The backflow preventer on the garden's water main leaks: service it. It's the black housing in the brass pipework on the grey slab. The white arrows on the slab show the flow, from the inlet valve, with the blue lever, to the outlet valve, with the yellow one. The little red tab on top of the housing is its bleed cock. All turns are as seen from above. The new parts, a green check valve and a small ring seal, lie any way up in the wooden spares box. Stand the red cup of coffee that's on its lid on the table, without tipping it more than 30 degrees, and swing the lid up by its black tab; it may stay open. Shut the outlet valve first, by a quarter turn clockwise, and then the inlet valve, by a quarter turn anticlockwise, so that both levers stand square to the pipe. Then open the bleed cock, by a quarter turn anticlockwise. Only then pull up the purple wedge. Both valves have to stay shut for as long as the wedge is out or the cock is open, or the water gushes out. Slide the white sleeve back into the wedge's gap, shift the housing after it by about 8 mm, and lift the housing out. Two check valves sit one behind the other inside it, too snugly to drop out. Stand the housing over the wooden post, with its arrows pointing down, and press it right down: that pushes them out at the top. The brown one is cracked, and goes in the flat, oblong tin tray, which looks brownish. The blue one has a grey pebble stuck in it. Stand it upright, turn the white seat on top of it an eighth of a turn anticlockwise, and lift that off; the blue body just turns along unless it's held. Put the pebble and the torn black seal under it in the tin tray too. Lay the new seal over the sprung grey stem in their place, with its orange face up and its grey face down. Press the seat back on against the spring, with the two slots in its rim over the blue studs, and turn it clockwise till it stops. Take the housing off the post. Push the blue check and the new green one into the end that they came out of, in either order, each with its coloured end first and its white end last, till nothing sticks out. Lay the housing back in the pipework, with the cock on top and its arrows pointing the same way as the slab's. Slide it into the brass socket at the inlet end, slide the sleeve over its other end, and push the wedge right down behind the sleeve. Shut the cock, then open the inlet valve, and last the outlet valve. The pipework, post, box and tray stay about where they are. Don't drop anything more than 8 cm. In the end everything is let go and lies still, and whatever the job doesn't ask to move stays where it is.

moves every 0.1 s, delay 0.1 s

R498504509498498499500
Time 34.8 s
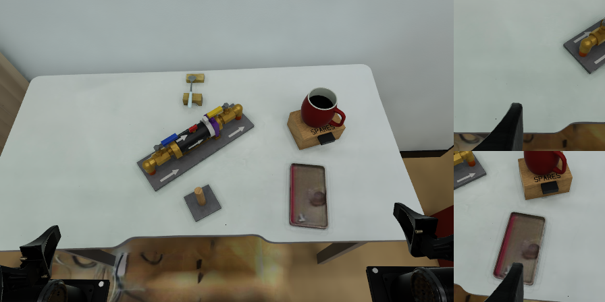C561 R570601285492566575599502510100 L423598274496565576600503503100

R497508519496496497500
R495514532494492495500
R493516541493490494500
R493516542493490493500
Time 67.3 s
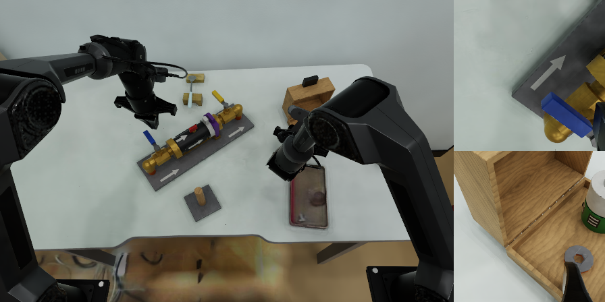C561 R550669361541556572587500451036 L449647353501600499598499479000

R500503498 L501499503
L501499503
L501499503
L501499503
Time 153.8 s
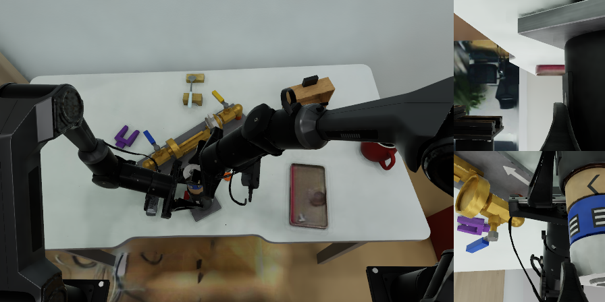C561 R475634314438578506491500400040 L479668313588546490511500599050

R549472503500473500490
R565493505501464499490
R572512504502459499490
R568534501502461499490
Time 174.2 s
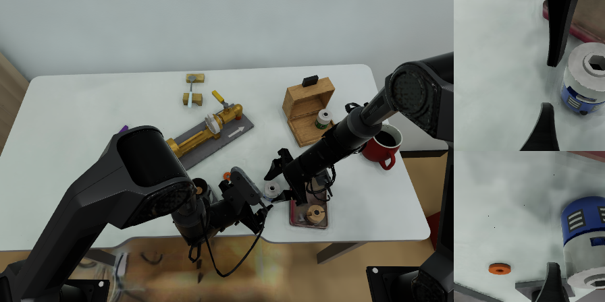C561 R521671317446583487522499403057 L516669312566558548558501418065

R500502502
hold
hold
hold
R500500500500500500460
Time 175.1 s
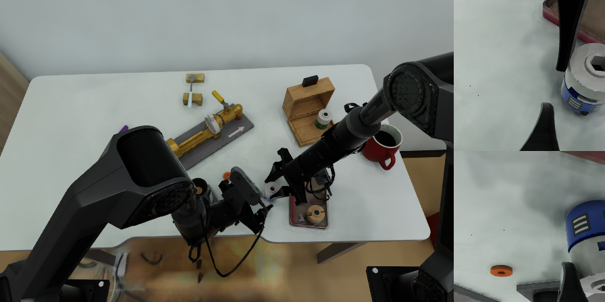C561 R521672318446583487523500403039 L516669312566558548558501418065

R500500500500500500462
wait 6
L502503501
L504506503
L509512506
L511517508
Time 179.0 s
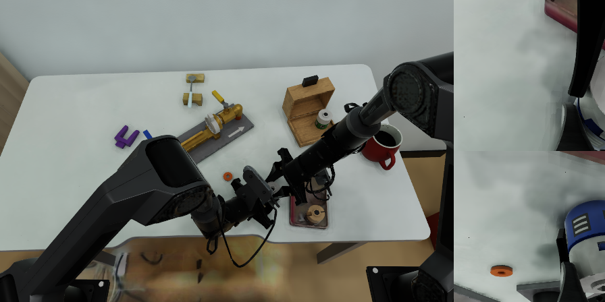C561 R521672318446583487523500403039 L524679317566558548558500419040

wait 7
R500500500500494500490
R500500500500488500490
R500500499500482500490
R500500498500479500490
R500500498500478500490
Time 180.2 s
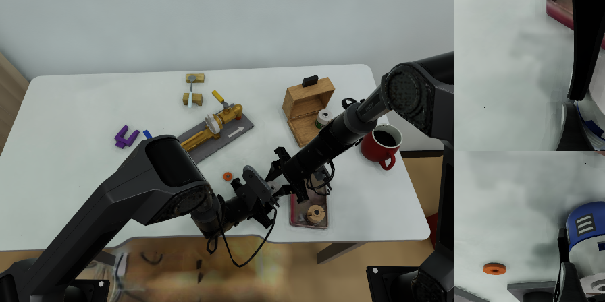C561 R521672318448583481534500406039 L523679317566558548558500419040

R500500498500477499490
R500499498500477499490
R500499498500476499490
R500499497500476499490
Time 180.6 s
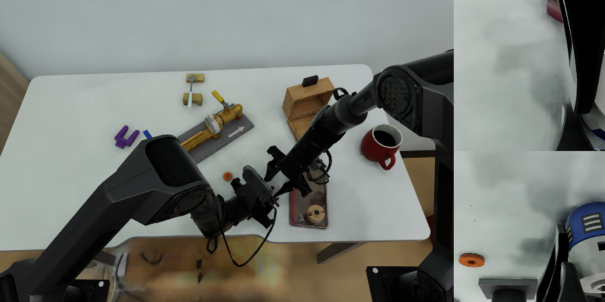C561 R521672317454583469556500417039 L523679317566558548558500419039

R500499497500477499490
R500499497500477499490
R500500497499477499490
R500500498499476500490
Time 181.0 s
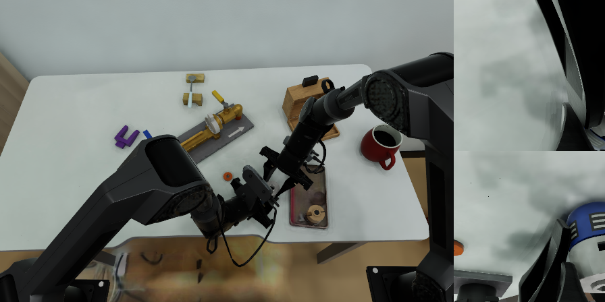C561 R521672317464584459575500434039 L523679317566558548558500419039

R501499498500476500490
R500499498500481500490
R500500498500487500490
R500500498500493500490
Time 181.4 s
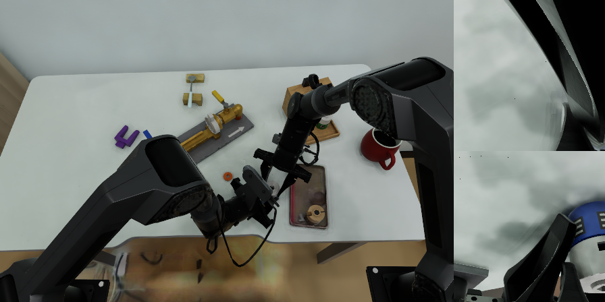C561 R521672317474583451588500452039 L523679317566558548558500419039

R500500499500496500490
hold
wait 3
R500499499501500500490
R499499499501502500490
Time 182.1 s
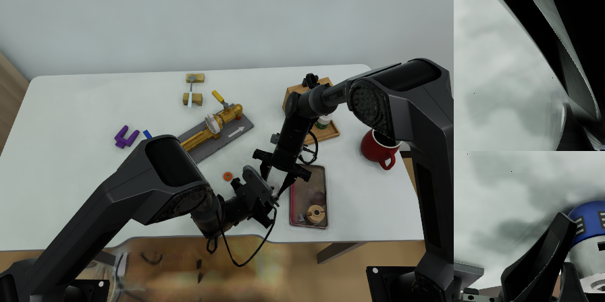C561 R521672316475583450589499454039 L523679317566558548558500419039

R500498499501506500490
R500498499501509500490
R500492499500509500490
R500486500499507500490
R500476500499506500490
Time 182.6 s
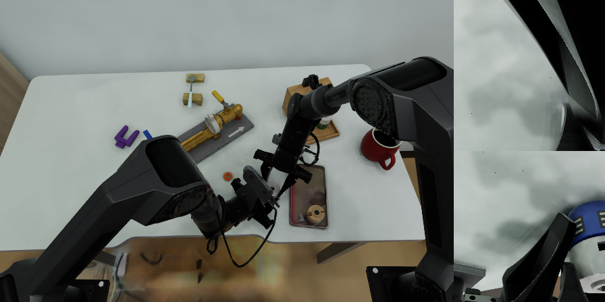C561 R521671316474584452587500452039 L524679317566558548558501418039

R499468499499505500490
R500468498498504500490
R501474497498504500490
R503485495497503499490
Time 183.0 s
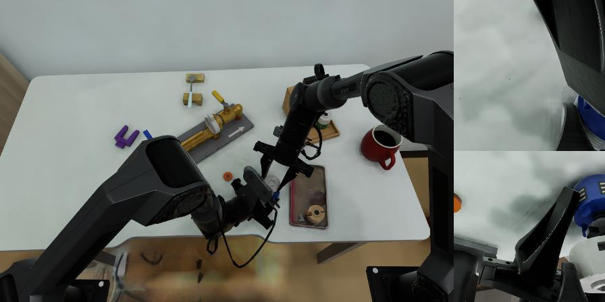C561 R520663317471584454586502449039 L524679317567558547558501418039

R504491495498503499490
R504495496498502499490
R504496496498502499490
R503497497498502499490
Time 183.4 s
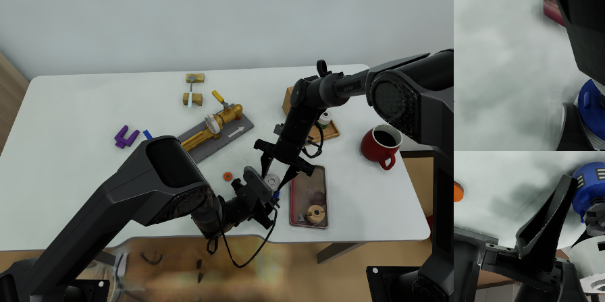C561 R520661317471584454586502449039 L524679317567558547558501418039

R503497497498502499490
R503496497498502499490
R503497497498502499490
R503497497498502499490
R503497498498503499490
R503497498498502499490
R503497498498502499490
R503497498498502499490
R503497498499503499490
R503497498499503499490
R503497499499503499490
R503497499
R503497499499503499490
R503497499
R503497499
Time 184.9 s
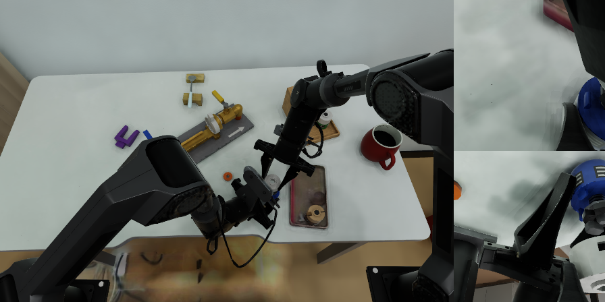C561 R520661317471584453586501449039 L524679317567558547558501418039

R503498498
R502499498
hold
hold
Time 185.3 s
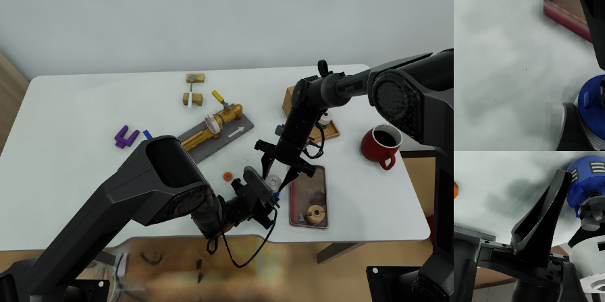C561 R521660316471584453586500448039 L524679317567558547558501418039

hold
R513499500500502499490 L500500500500500500521
R525499500501504499490 L500500500500500500521
R549498500502507498490 L499498499500500500518
R567499500504510497490 L498496497
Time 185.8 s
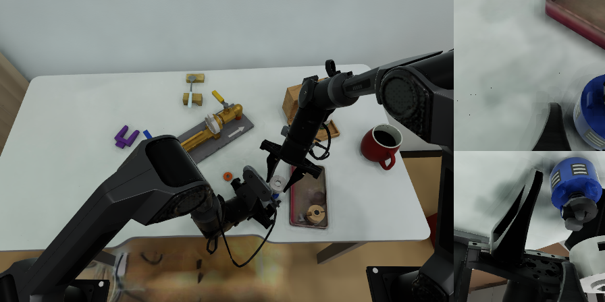C561 R525660315470583454583499444039 L523679317566558548558501419058

R579498499505510496490 L491486491
R582498499506510495490 L483476486
R583498498506510495490 L488461487
R582498498506510495490 L496451491501501497500
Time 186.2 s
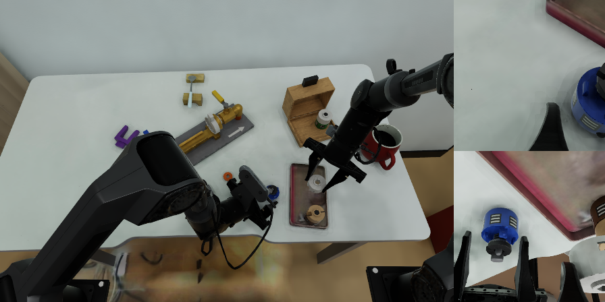C561 R549658315467586461574498433039 L520675315566559547558501419059

R583498497505510496490 L516442500499502497500
R582497497505509496490 L529439508497502498500
R568497497504507496490 L539443512493503503500
R553498497503504497490 L545446515491504507500
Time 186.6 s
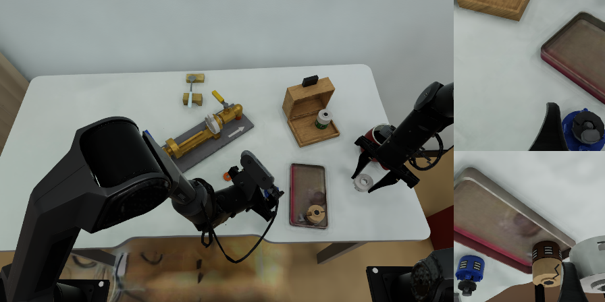C561 R576657315466589471563499423039 L524657317567558546558498418059

R530498499 L541458513488504515500
R515499501 L534470511485504521500
R505499501 L517489503481503528500
R502499501 L503502497479502533500
